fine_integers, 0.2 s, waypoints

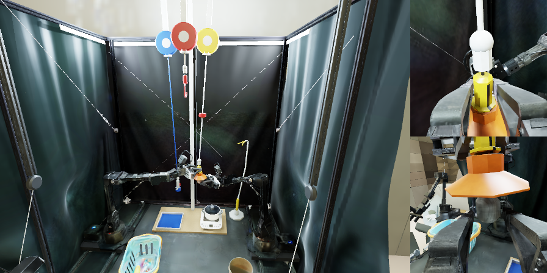R 166 -63 367, -51 81 29, 84 54 -2, 37. L 164 -60 466, 57 -82 3, -82 -57 -1, 20. Camera -999 -168 1026, 96 6 -28, 6 -100 1
16576,-6306,36748,-6552,-11547,-8414,3692,16390,-6032,46640,16103,-8553,16676,1980

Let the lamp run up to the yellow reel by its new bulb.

16524,-6403,37546,-6431,-11645,-8534,0,16389,-6021,46658,16091,-8535,16679,0
